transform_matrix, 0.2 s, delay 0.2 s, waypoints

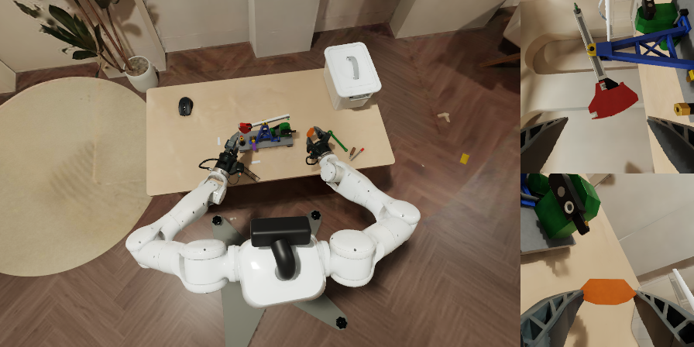R 573 -216 89, 91 23 -35, 41 -43 81, 57. L 516 126 184, 91 -42 -2, 0 5 -100, 85. Camera -32 48 1280, 33 -1 -94, -5 -100 0
right matrix: -0.037 0.412 0.910 0.573 0.876 -0.426 0.228 -0.216 0.482 0.805 -0.345 0.089; gripper: 0.057
left matrix: -0.419 0.002 0.908 0.516 -0.907 0.047 -0.418 0.126 -0.043 -0.999 -0.018 0.184; gripper: 0.085

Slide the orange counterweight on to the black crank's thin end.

right matrix: -0.153 0.355 0.922 0.573 0.906 -0.322 0.274 -0.211 0.394 0.878 -0.272 0.086; gripper: 0.016
left matrix: -0.425 0.003 0.905 0.516 -0.904 0.047 -0.425 0.126 -0.044 -0.999 -0.018 0.184
